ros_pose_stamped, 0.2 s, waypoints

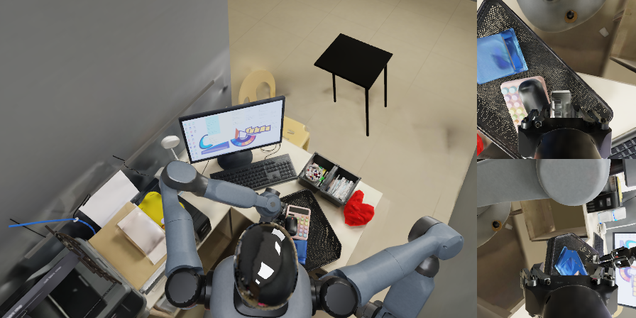R 104 -262 108, 55 64 -54, 45 32 84, 80. L 368 -100 93, 17 -22 -96, 39 91 -14, 37. Camera -118 44 1400, 52 3 -85, 5 -100 -1
right_pose: {position: {x: 0.1038, y: -0.2617, z: 0.1082}, orientation: {x: 0.360, y: 0.800, z: 0.460, w: 0.139}}
right_gripper: {position: 0.0802}
left_pose: {position: {x: 0.3679, y: -0.1000, z: 0.0932}, orientation: {x: 0.192, y: 0.971, z: -0.094, w: 0.108}}
left_gripper: {position: 0.0371}

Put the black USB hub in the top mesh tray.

right_pose: {position: {x: 0.1040, y: -0.2616, z: 0.1081}, orientation: {x: 0.360, y: 0.800, z: 0.460, w: 0.139}}
right_gripper: {position: 0.0800}
left_pose: {position: {x: 0.3687, y: -0.1008, z: 0.0782}, orientation: {x: 0.190, y: 0.971, z: -0.094, w: 0.107}}
left_gripper: {position: 0.0207}
